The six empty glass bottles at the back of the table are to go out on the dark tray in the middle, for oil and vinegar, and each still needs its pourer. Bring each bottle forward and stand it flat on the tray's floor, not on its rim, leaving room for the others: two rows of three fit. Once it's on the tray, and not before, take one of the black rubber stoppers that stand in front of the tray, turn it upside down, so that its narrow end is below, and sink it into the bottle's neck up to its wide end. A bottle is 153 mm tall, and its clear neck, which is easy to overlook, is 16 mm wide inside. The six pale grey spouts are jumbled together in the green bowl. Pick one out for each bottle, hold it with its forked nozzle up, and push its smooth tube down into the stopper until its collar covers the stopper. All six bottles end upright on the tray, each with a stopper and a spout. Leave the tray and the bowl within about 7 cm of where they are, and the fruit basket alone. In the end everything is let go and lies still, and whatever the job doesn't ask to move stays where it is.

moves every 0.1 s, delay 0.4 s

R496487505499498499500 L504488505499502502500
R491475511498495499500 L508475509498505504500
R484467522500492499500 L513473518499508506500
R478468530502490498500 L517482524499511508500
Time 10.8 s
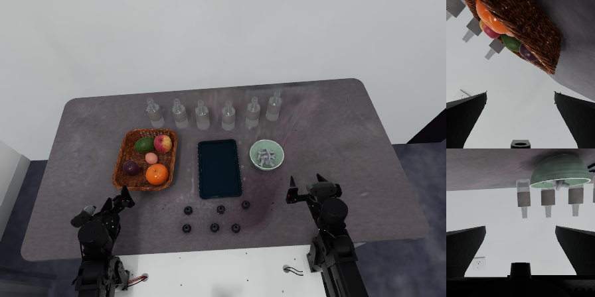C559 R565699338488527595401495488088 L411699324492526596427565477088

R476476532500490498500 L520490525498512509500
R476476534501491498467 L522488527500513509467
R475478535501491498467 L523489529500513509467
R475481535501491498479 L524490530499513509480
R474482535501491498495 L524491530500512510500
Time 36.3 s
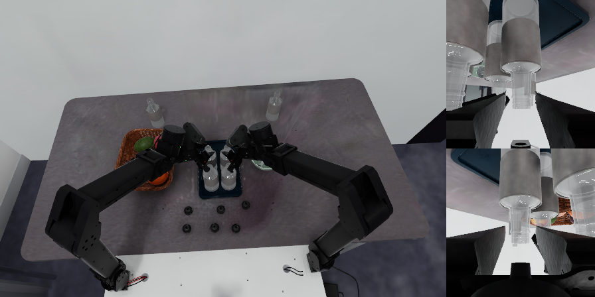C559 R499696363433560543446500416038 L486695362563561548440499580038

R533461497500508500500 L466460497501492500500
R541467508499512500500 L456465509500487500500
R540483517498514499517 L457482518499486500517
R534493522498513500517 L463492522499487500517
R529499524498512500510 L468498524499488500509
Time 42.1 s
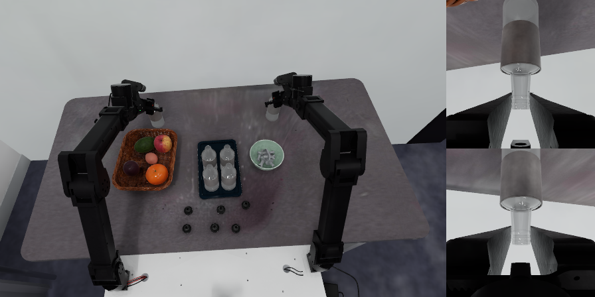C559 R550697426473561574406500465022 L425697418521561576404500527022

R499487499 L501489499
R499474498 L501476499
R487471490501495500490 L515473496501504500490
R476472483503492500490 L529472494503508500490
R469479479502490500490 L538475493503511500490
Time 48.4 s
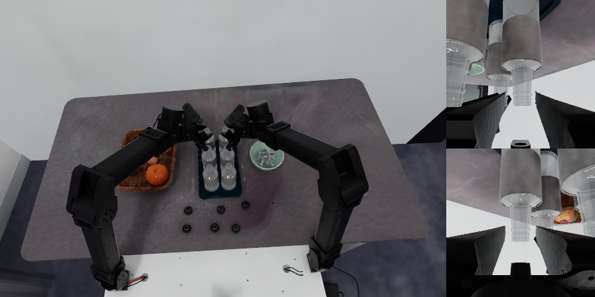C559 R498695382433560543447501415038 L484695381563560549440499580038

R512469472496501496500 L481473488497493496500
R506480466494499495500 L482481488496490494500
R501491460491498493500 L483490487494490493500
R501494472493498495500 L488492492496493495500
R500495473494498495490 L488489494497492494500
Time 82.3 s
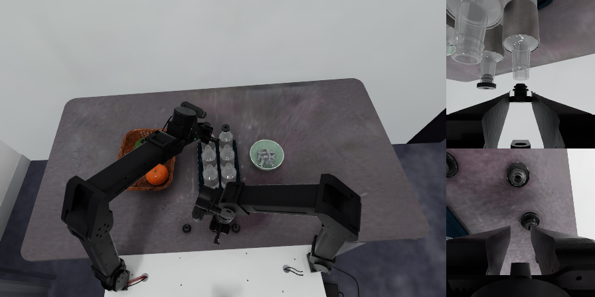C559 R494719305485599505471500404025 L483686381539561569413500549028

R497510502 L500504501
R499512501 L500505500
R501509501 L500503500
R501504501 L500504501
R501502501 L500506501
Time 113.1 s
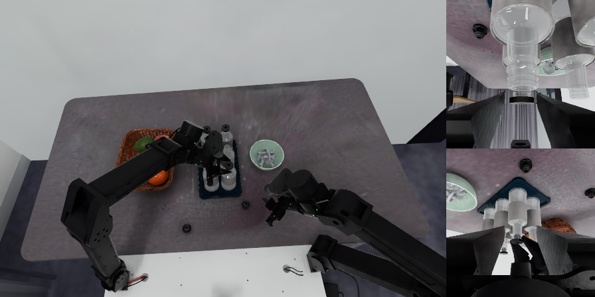C559 R530683315452576544433500426039 L502691343577564507492500600041

L471493502492479497500
L471494501492479497500
R487506496497495497500 L471495502492479497509
R474513492495489494500 L471496502492479496509
R480511494496492496500 L482498502495486497506
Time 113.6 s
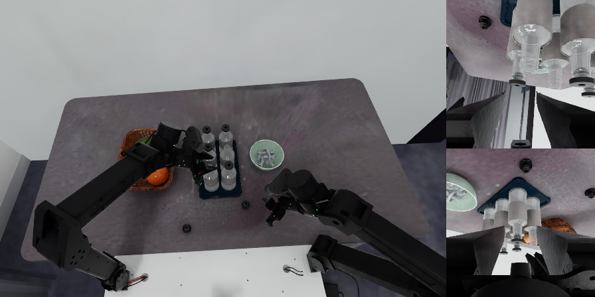C559 R530683315452576544433500426039 L489684342576562519466512593041

R479510494497492496488 L485498502496488498500
R472512492496490495488 L483498502496487497500
R469515490495489493493 L480498502496486497500
R469514490495490493500 L481498502496486497500
R467515490495490493500 L481498502496487497500
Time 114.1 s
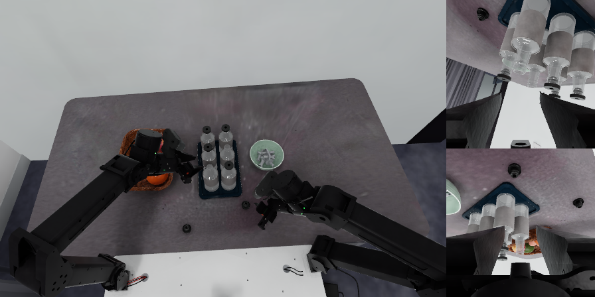C559 R523687313453581536441501420037 L478681341573560533444525579050

R466516490495490492500 L480497502497486496500
R478510493496493495500 L486498502498490498500
R479510492497494495500 L487498502498490498500
R473514491496493493500 L485499502497489497500
R468518489496491491500 L481498502497487496500
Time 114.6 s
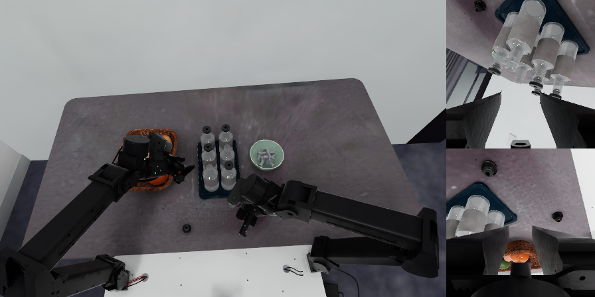C559 R509694308459589522455501411029 L470680340569558542432534565050

R478513492497494494500 L486498502498490497500
R479513491497494493500 L486498502498490497500
R474516490496494491500 L484498502498489497500
R470520488495493489500 L481498502498487496500
R482515491496495492500 L486498502499490497500
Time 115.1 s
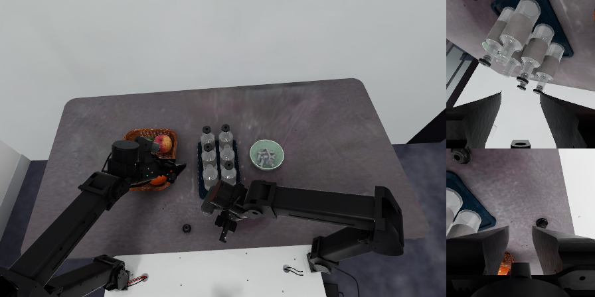C559 R496700304467593513465501406029 L463679340566556550425541552050

R487520492497496492500 L483497502498488496500
R486528492497496491500 L478497502497484494500
R489525493497496493500 L481498502497486495500
R497513496498498496500 L480497502497485494500
R500503498 L476496501497483493500
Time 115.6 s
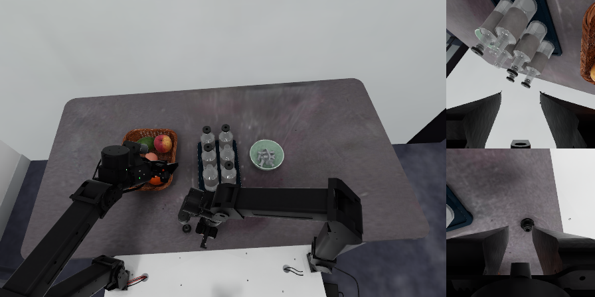C559 R483706301476597507473500404029 L457678339562554557422548540050

R501503498 L472495501497480492500
R502503498 L472496501497480491500
R502503498 L472496501497480490500
R503504498 L472495501498481490500
R503503498 L481496502499487494500
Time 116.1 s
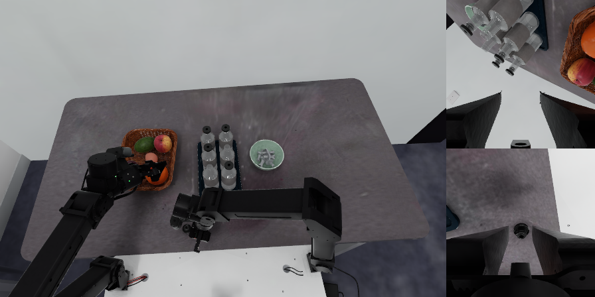C559 R480713299481598505476500403029 L448676338554551568421559519050

R502502499 L484497501500488495500
R502502499 L483497501500488495500
L482497501500488495500
L486497501500490496500
L488498501500492497500
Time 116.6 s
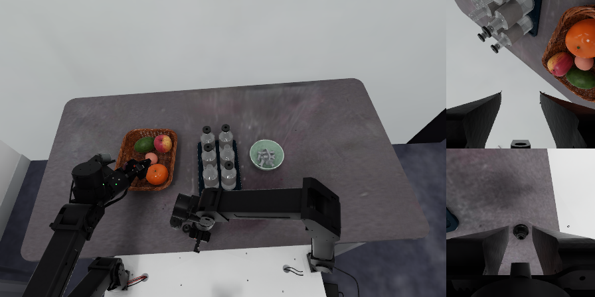C559 R480713299482598504476500403029 L438674337543547577429570497050

L488498501501492497500
L488499501501492497500
L489498501501493497500
L488497501501493497500
L491498501501494499500
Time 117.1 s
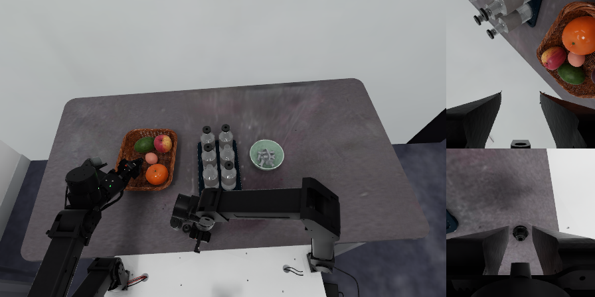C559 R480713299483598504476500403029 L433673337536544582435575488050

L495499501501496500500
L497499501
L497499501
L496499501
L496499501
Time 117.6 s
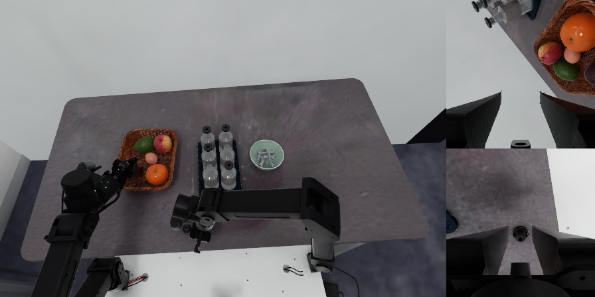C559 R480714299483598504476500403029 L430673337532543585441579483050

L497499501
hold
hold
hold
hold
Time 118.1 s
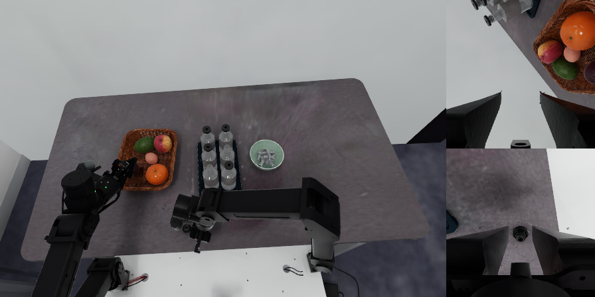C559 R480714299483598504476500403029 L429673337531542585441579482050

R487506504
R474512507
R473511508
R476511507
R479511507
R482512506
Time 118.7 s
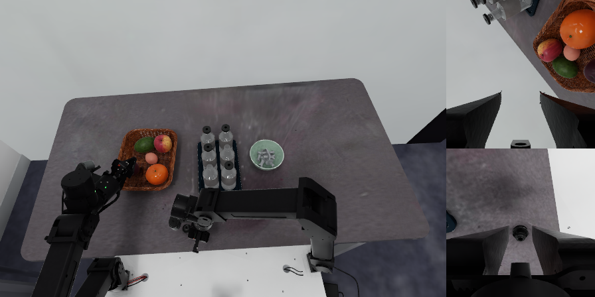C559 R478715299484599504477500403029 L429672337530542586441578482050

R485509506
R487507505
R490505504
R494505503
R496506502
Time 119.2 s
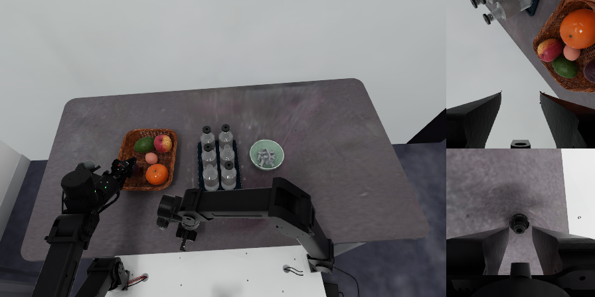C559 R468721301484599504477500403029 L429672337530542586441578482050

R497507502
R499509502
R499510502
R499508502
R498504502
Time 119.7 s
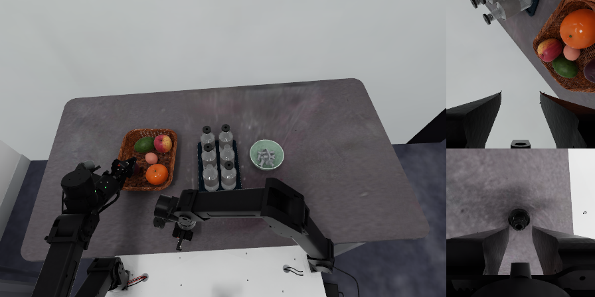C559 R466724302483598504477500403029 L429672337530542586441578482050

R498502502
R499501502500500501471
R498501502500500501471
R499501501500500500484
R499500501501500500487
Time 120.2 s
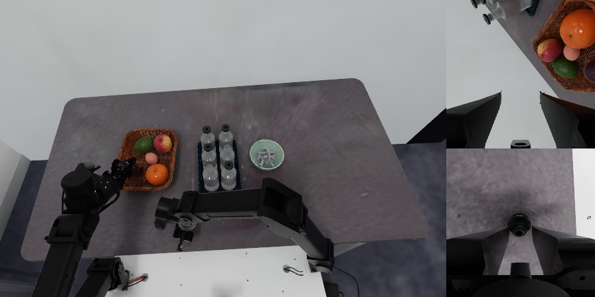C559 R466727302483599504477500403029 L429672337530542586441578482050

R499500501501500500487
R499499501501500500487
hold
hold
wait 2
R501489500500501503490 L511501496501503495500
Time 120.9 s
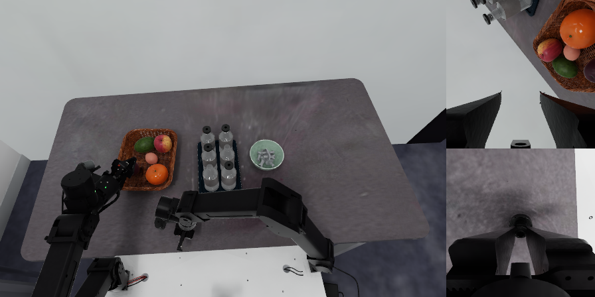C559 R466727302483598504477500403013 L429672337530542586441578482050

R501479500500501506490 L521502492502506490500
R504474503500502512490 L530502489502509485500
R507476506500503517490 L534501488502510483500
R509478510501504519490 L535500488501511482506
R507477510502504521490 L534500488501511482506
R507477510503504522490 L534499488500512482500
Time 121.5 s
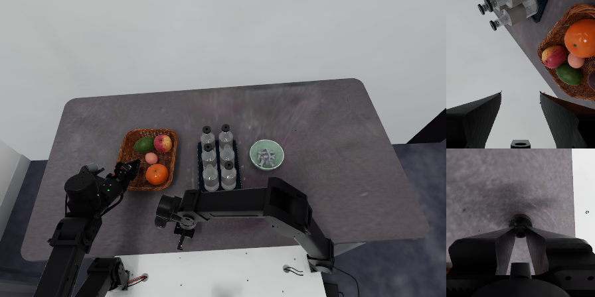C559 R466722302478597505476500403013 L434674335536538585445582486050

R508477511503504522490 L534499488499513483500
R508476512504504522490 L534498488498513483500
R508476512504503523490 L534499487498514484500
R508475511505503523490 L533499487497514484500
R508474512506503522490 L533499487497514484500
